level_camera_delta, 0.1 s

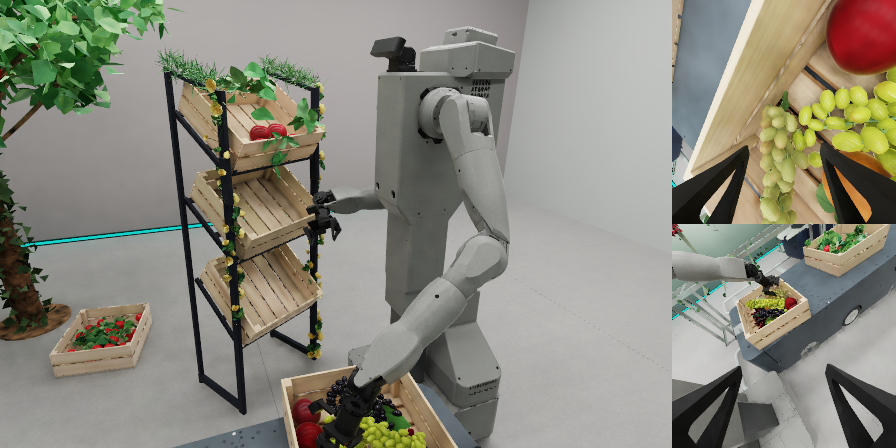R -52 582 1408, 2 46 -89, -92 35 16, 89. L -14 875 723, -39 90 -22, 52 41 75, 74. Camera 1466, 0 34 94, 100 0 0

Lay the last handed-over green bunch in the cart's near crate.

R500500500500500500501 L516453498499499499501
